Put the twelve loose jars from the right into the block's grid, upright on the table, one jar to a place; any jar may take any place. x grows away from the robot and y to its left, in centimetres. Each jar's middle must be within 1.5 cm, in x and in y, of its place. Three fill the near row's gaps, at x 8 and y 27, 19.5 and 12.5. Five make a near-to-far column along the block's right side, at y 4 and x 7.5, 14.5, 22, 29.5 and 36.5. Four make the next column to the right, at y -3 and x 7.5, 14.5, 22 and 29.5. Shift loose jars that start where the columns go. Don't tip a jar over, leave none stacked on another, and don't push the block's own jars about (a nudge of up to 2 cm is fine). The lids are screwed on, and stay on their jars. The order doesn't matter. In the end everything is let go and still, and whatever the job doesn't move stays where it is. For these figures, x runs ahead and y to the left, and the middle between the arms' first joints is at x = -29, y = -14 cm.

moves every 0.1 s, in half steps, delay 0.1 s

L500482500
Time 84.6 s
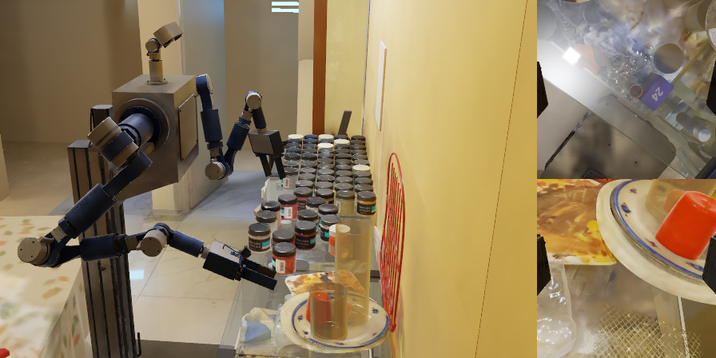C520 R504689581593537492502473404086e361670581 L505690780527596497556482419086e457676763

R502498496 L500464498
R502498496 L504442498
L504428500
L504436500e568430431
L502450496
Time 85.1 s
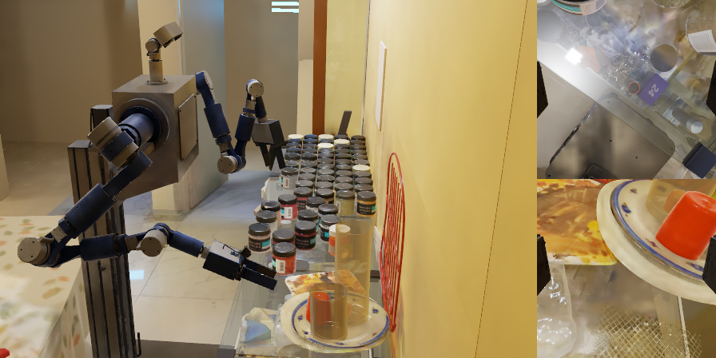C520 R504689581593537492502473404086e361670581 L505678780526596497555483418086e468669760

L502472496
L502490496
hold
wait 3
L506496499e502498500
L518490498502504496500e504498504
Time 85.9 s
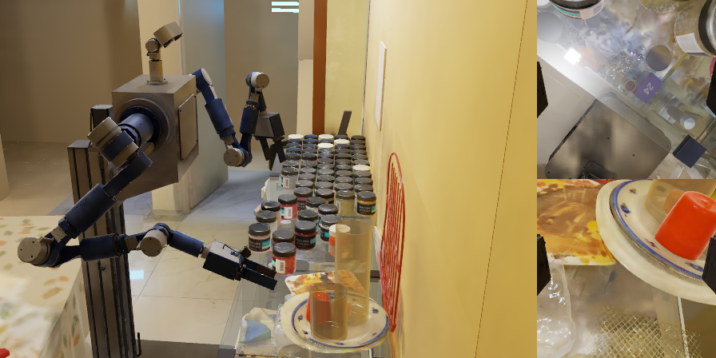C520 R504689581593537492502473404086e361670581 L506673780527596497556482419086e474661754

L536482494503508492500e509496507
L551474489505512487500e513494511
L564464482507514485500e518492516
L572458473506518483500e522488520
L576452460506522481500e524486522
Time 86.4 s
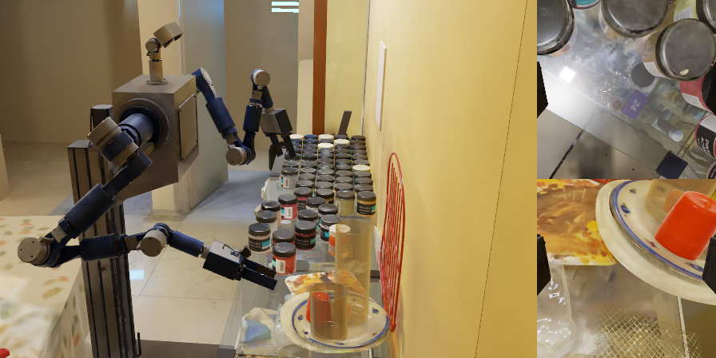C520 R504689581593537492502473404086e361670581 L518667776535593497546480414086e477660756

L579448448506524481500e528482523
L576446436506526483500e531480527
L567448425505526485500e533476529
L556456414505528489500e533474529
L541466408505528493500e533472531
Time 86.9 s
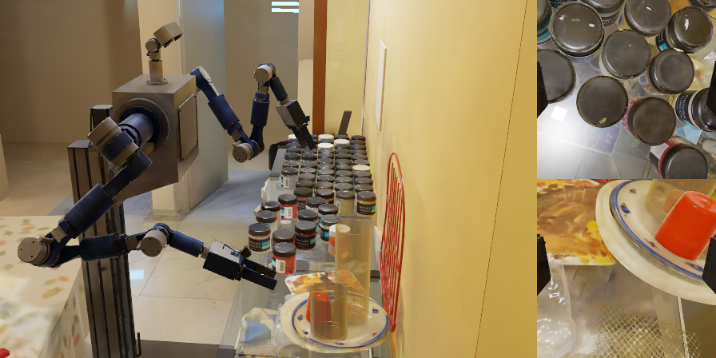C520 R504689581593537492502473404086e361670581 L538652757548587491520479404086e485654763

L525476405504528500500e531470531
L509490407505526506500e531468531
L495504412505522510500e529466531
L480520424505518514500e527468533
L468530437508516519500e525466532
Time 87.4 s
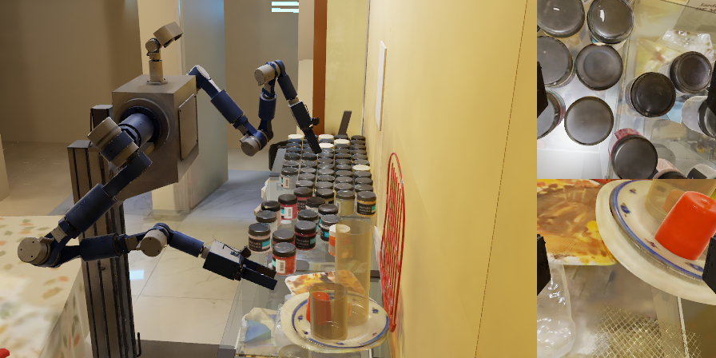C520 R504689581593537492502473404086e361670581 L540651735542589484502482402086e493647770

L459538450508512523500e523464530
L452542463509506525500e521466528
L447546477511500527500e519468526
L447544489513498525500e516470524
L450540499513496525500e514472523
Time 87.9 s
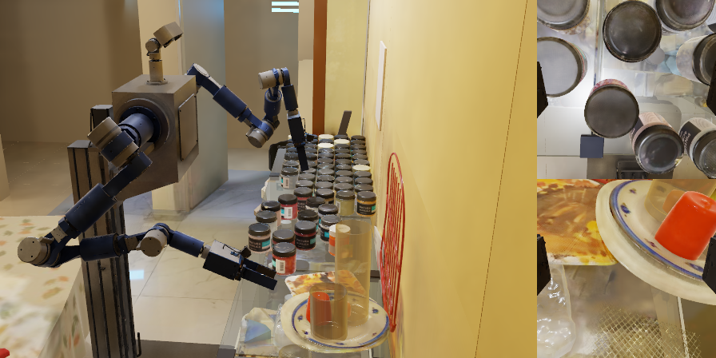C520 R504689581593537492502473404086e361670581 L528662724519598489499489401086e498638778

L454534505510494523500e510476519
L461528508510492519500e508480517
L467522509508492515500e507484513
L477516508505494512500e505488512
L486510505505498506500e503492506
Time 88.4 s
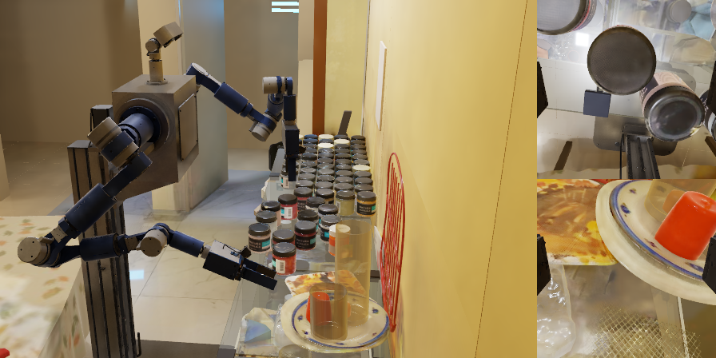C520 R504689581593537492502473404086e361670581 L517670725501600499507499400086e500633782

L494502503e502496502
hold
hold
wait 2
L498518500500504502500
L498534500498510502500
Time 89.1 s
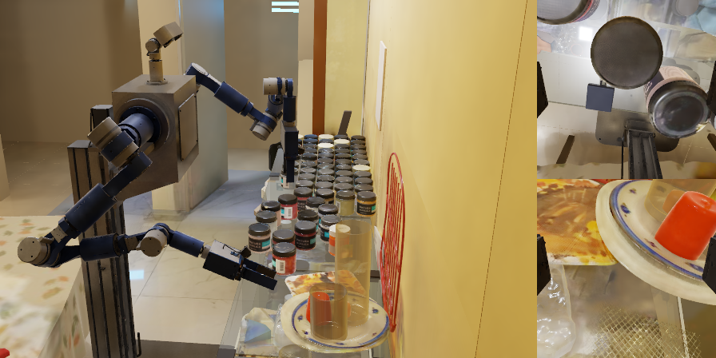C520 R504689581593537492502473404086e361670581 L516671725500600500506500400086e500634783

L496548500500512500500
L496558500500510500500e478554496
L496560498500506500500e473560493
L496558498
L498550500
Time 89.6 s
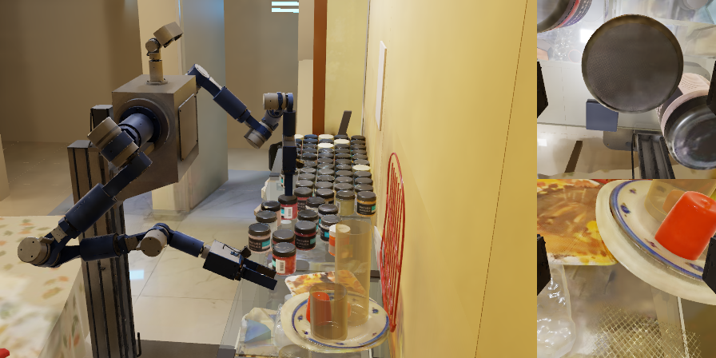C520 R504689581593537492502473404086e361670581 L516684726500600500500500400086e496642784

L500546500
L498538500e477540490
L498530500e474540484
L498518500500500502463
L500506500500500502463
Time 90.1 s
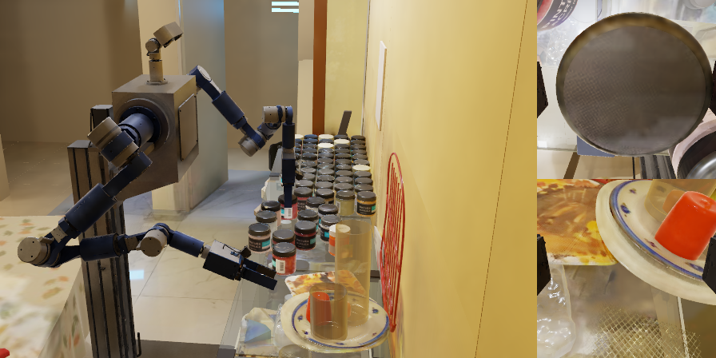C520 R504689581593537492502473404086e361670581 L516694726500600500499500400077e492650783

L500502500500500500482
L500500500500500500482e493510493
L500500500500500500482e493510493
hold
hold
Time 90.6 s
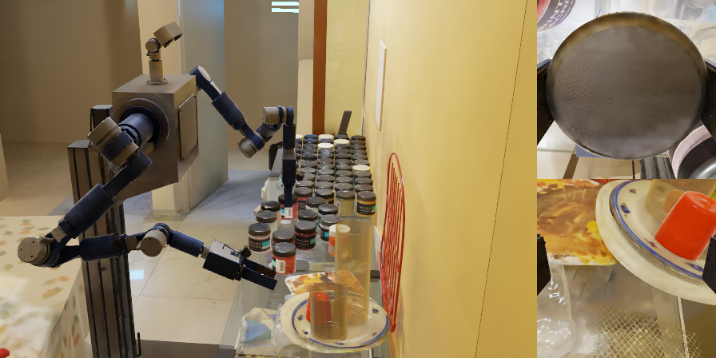C520 R504689581593537492502473404086e361670581 L516694726499600500499500400068e491651782

hold
L500484500
L498470502
L486446519500510500490
L476426539500518500490
L467422570500532498490e505486534
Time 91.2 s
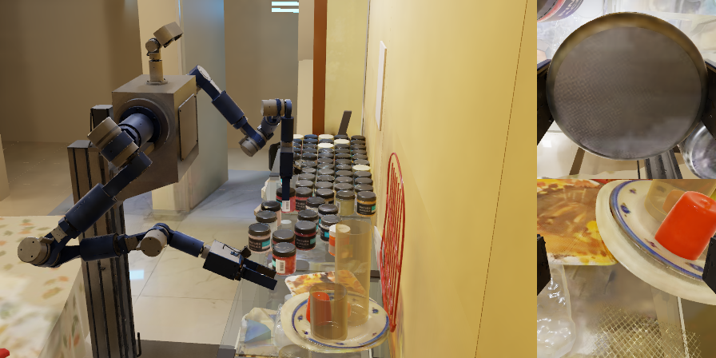C520 R504689581593537492502473404086e361670581 L513686728498600500494500400068e492649784

L459426596500544498490e504484560
L481450608500550500490
L505470612500552500490
L524486596500542500490
L534496577500534500490
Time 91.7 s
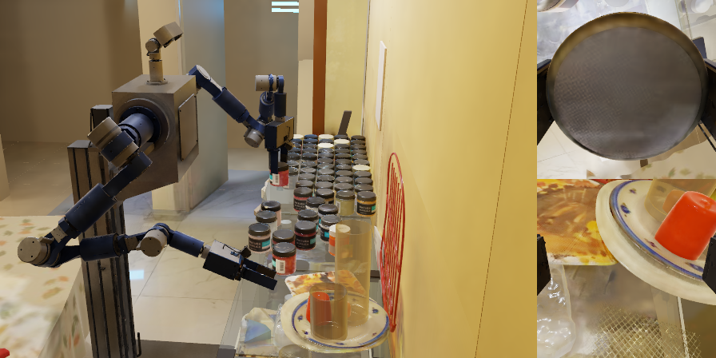C520 R504689581593537492502473404086e361670581 L509672753499600500453499412068e492644800

L527500546500520498490e489482551
L514500523500508498490e495488529
L505500508
hold
hold
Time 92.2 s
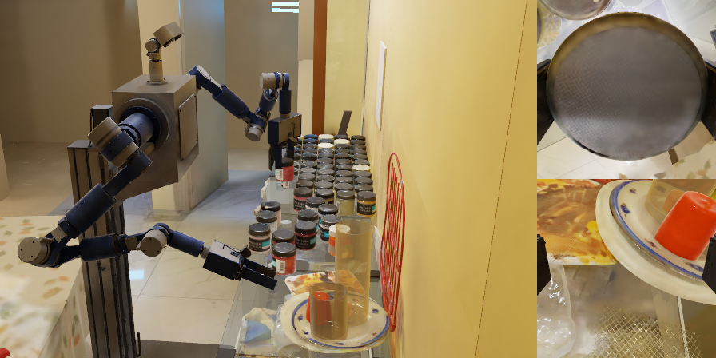C520 R504689581593537492502473404086e361670581 L513672762500600500442500419068e490641811

hold
L502510502
L502520502
L500544500
L500562500
L498570502
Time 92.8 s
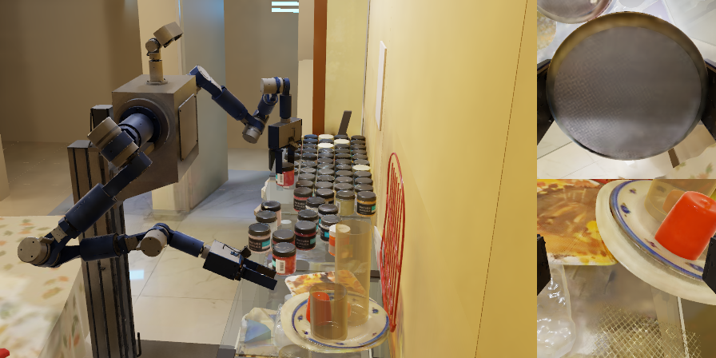C520 R504689581593537492502473404086e361670581 L514679762500600499442499419068e488644812

L498572502
L498556500
L498540500
L500524502
L500512502
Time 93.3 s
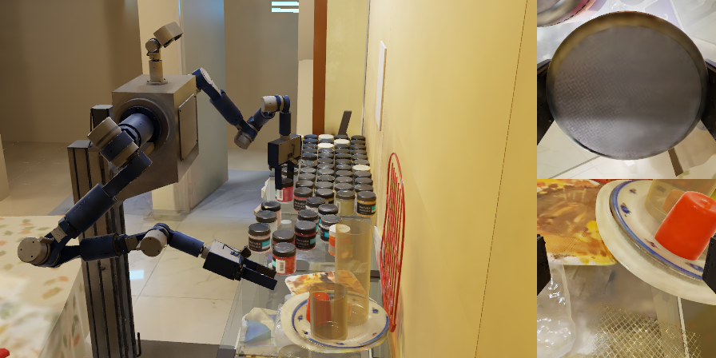C520 R504689581593537492502473404086e361670581 L513693762500600499442499419068e482651814

L500506500500500502514
L500502500500500500511
hold
hold
hold
